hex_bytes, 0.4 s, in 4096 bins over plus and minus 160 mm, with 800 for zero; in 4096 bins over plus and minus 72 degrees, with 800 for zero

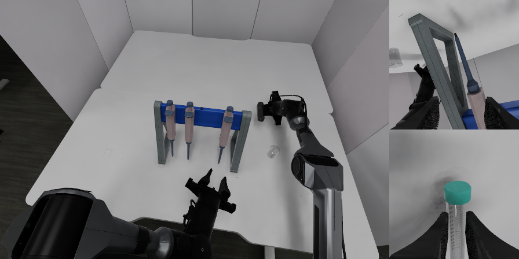R 348 673 596, 5 75 66, -11 -65 75, 16. L 64 554 218, 31 37 88, -86 -28 43, 41. Camera 710, 0 82 58, 100 0 0

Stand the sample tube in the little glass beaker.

7FA8227D57FC7FF803E33800800800800800800955
